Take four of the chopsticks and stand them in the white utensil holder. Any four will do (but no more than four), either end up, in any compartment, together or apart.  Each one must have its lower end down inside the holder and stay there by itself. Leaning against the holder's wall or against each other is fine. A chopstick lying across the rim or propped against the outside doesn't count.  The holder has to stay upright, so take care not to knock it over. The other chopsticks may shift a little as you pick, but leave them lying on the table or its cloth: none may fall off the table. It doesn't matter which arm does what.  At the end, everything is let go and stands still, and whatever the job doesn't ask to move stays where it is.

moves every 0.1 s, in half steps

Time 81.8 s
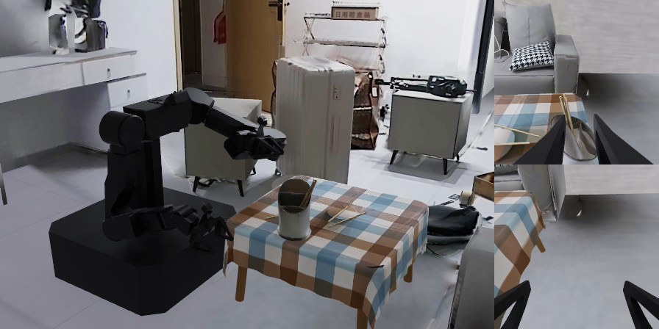C519 R482698613579536450445503416100e378710667 L529637666574509434434491425029e530649752

done
